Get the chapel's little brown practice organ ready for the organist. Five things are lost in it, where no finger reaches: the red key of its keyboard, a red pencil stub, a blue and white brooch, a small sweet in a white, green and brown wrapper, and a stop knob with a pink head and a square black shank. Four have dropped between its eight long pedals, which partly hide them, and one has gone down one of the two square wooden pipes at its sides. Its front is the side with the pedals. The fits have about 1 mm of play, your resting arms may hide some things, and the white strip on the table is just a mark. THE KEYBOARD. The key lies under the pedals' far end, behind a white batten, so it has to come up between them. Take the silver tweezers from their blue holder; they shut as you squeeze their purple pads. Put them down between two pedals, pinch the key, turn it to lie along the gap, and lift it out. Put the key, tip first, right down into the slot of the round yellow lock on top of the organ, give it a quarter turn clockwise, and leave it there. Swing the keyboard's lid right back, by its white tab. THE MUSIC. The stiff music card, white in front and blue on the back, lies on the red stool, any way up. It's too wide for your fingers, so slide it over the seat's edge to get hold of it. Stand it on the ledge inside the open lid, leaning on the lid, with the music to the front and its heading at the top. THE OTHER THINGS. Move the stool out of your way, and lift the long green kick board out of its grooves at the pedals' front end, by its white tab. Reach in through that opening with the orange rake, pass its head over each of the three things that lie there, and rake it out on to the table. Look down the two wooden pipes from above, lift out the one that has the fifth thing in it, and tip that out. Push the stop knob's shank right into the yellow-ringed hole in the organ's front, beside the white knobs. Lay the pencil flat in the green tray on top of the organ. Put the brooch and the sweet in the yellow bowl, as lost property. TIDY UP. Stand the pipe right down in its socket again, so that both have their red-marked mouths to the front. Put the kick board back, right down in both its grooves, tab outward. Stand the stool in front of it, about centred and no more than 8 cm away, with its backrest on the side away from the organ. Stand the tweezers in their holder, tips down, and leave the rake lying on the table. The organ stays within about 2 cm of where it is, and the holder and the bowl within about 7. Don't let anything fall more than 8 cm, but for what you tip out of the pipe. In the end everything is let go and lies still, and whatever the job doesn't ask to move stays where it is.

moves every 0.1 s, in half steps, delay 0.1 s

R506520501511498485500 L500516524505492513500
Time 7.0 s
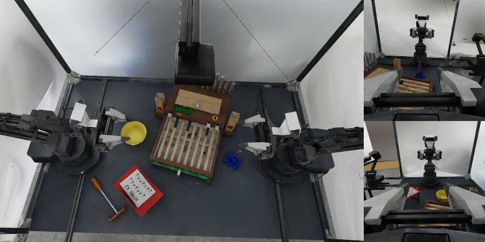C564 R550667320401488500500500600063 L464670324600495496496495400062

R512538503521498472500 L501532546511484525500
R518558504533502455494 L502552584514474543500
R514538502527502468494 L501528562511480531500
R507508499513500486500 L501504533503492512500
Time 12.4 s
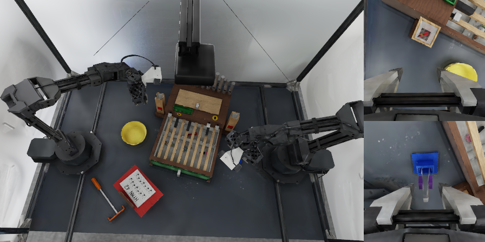C564 R566725322500600501430499572044 L464716383523597504516500401062

R500518496500498500480
R501508498501498498489
R501504498
R502504496
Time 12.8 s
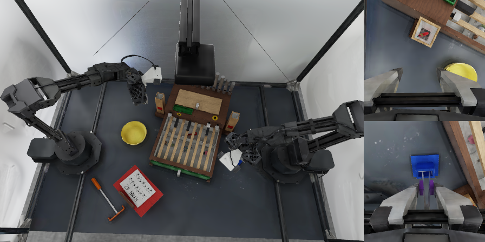C564 R565728322499600501430499572025 L464716383523597504516500401062

R501504498
R505488498499500502500
R507470499500500509500
R509454500501500513500
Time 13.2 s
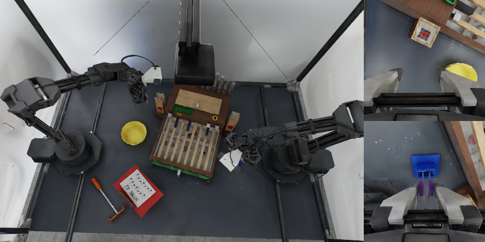C564 R566728321499600501430499571025 L464716383523597504516500401062

R509446500499500517500
R513438499499500522500
R515434500498500523500
R506430507498506525500
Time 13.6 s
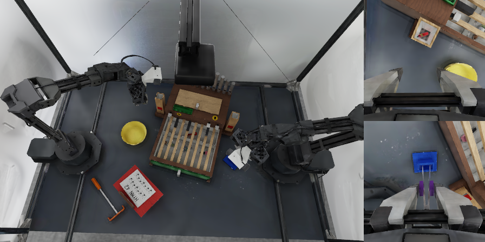C564 R568718321488599501430491571025 L464716383523597504516500401062

R495430515498514525500
R451448537495536515500
R411466555493554506500
R388482567493562497500
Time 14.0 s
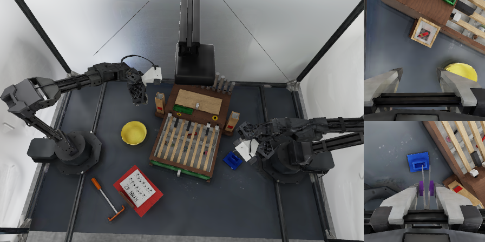C564 R566709325479598501440486579025 L464716383523597504516500401062

R382486570493564497500
R379486571493564497500
R380482574493564497500
R383482573493564497500
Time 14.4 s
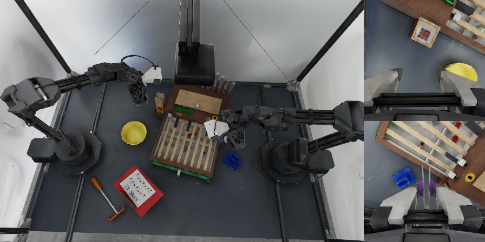C564 R546709336485599503475493597025 L464716383523597504516500401062

R385482574493564497500
R385482572495560498500
R390482572495560498500
R423504551497540501500
